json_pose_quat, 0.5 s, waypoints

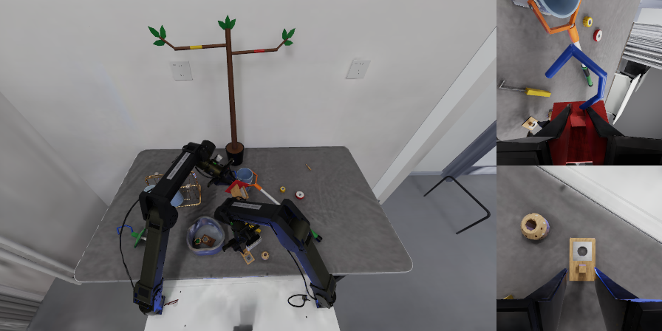R 178 -27 38, -31 -20 -93, -52 85 -1, 30. L 402 13 208, -14 -75 -64, 17 -66 73, 16. Camera -125 -22 880, 68 -3 -73, -4 -100 1
{"right": {"position": [0.178, -0.027, 0.038], "rotation": [0.177, 0.264, -0.946, 0.056], "gripper": 0.030}, "left": {"position": [0.402, 0.013, 0.208], "rotation": [0.411, 0.905, 0.048, -0.099], "gripper": 0.016}}

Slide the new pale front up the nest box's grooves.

{"right": {"position": [0.173, -0.026, 0.022], "rotation": [0.172, 0.260, -0.949, 0.051], "gripper": 0.026}, "left": {"gripper": 0.000}}
